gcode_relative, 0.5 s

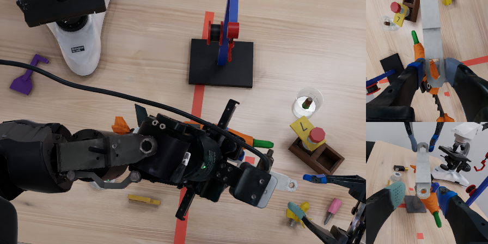R 197 -173 221, 30 95 3, 89 -29 35, 41. L 219 -68 242, 16 -48 -86, -89 31 -34, 23. Camera 56 -18 910, 31 4 -95, 12 -99 0

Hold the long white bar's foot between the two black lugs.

T1 G91 G1 X0.0 Y0.0 Z0.0 A0.0 B0.0 C0.0 S41.8
T2 G91 G1 X-2.6 Y-7.2 Z1.4 A1.4 B0.3 C-2.2 S0.0
